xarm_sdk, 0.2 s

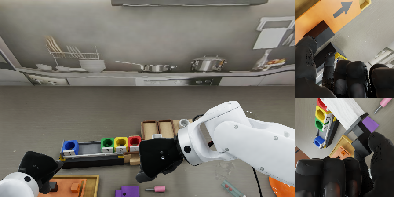R 353 -25 170, 10 -7 -99, -8 -100 6, 12, tips -14 -135 174, -16 -165 171, -13 -137 112, 2 -131 102, 13 -132 90. L 364 269 88, 6 -1 -100, 100 6 6, 32, tips -3 130 184, -4 177 182, 2 139 117, 13 138 107, 27 128 86. Camera 73 -8 682, 73 0 -68, 1 -100 1
right.set_servo_cartesian([353.4, -25.4, 169.8, 176.6, -6.2, -4.2])
right.set_gripper_position(110)
right.move_thumb(-14.0, -135.0, 174.1)
right.move_index(-16.0, -165.5, 171.2)
right.move_middle(-13.0, -136.6, 112.2)
right.move_ring(1.5, -130.9, 102.4)
right.move_little(12.8, -132.0, 90.2)
left.set_servo_cartesian([363.8, 268.9, 88.3, 176.8, 0.5, 93.4])
left.set_gripper_position(293)
left.move_thumb(-2.6, 130.0, 183.7)
left.move_index(-3.8, 177.0, 182.0)
left.move_middle(2.1, 139.2, 117.0)
left.move_ring(13.1, 138.1, 106.6)
left.move_little(26.7, 128.3, 86.4)

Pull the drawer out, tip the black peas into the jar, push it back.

right.set_servo_cartesian([344.7, -16.6, 142.4, 176.1, -6.6, -1.9])
right.set_gripper_position(0)
right.move_thumb(-14.5, -135.8, 173.9)
right.move_index(-16.2, -165.9, 171.4)
left.set_servo_cartesian([363.7, 268.9, 88.3, 176.8, 0.5, 93.4])
left.set_gripper_position(310)
left.move_thumb(-1.9, 130.2, 183.5)
